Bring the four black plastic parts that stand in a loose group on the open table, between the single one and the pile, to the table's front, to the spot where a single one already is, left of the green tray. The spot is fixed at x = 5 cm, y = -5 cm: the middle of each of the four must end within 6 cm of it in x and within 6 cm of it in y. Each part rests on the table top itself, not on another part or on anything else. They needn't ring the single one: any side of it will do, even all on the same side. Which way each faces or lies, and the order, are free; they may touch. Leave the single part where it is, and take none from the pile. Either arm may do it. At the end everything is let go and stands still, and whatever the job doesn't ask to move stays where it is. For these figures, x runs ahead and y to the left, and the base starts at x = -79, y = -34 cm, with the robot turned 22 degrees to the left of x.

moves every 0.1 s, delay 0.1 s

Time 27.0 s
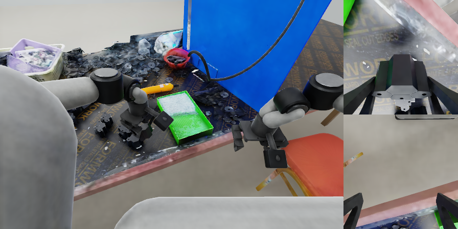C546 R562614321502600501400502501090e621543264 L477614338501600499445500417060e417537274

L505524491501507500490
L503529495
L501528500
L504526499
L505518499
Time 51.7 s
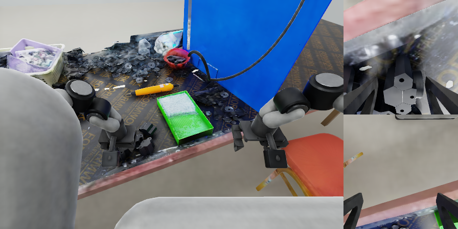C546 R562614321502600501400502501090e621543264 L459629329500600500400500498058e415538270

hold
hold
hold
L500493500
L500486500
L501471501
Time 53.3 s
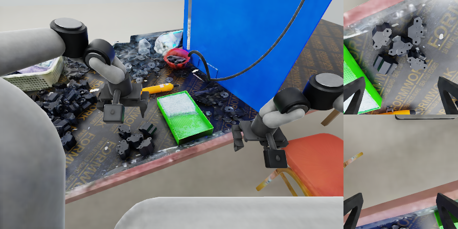C546 R562614321502600501400502501090e621543264 L468595338500600500400500499089e419524275

L501497503
L501496501
L501497501
L500497502
L500497502
L501497501
L501498501
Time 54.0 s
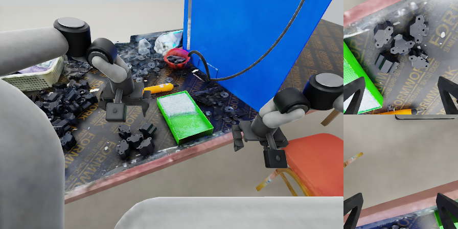C546 R562614321502600501400502501090e621543264 L468595339500600500400500499089e419525276

hold
hold
hold
hold
hold
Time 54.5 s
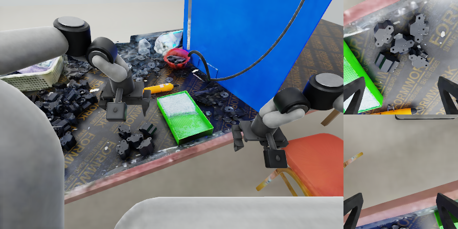C546 R562614321502600501400502501090e621543264 L468595339500600500400500498089e419525276

hold
hold
hold
hold
hold
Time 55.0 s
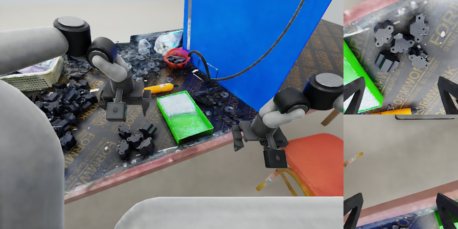C546 R562614321502600501400502501090e621543264 L468594339500600500400500498089e419525276

hold
hold
hold
hold
hold
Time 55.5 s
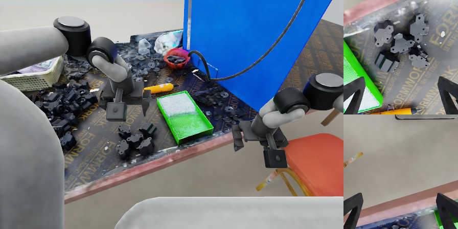C546 R562614321502600501400502501090e621543264 L468594339500600500400500498089e419525276

done
